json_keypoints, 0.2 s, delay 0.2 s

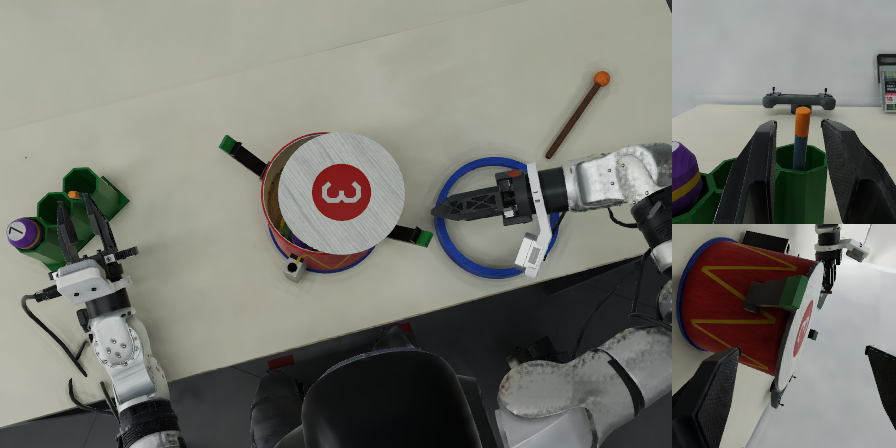R 242 -139 149, 13 93 -34, -13 35 93, 69. L 356 279 121, 97 6 25, 6 -100 0, 25. Camera 86 30 932, 21 -5 -98, -24 -97 0
{"right": {"points": [226.1, -251.1, 189.7, 247.7, -155.1, 107.9, 236.0, -123.5, 190.6]}, "left": {"points": [239.7, 271.6, 91.7, 357.1, 256.3, 121.4, 354.4, 300.9, 121.4]}}

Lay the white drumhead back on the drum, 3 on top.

{"right": {"points": [219.2, -229.7, 223.3, 238.9, -155.1, 120.9, 209.5, -106.0, 191.0]}, "left": {"points": [239.6, 271.6, 91.6, 357.1, 255.6, 121.3, 354.3, 301.4, 121.3]}}
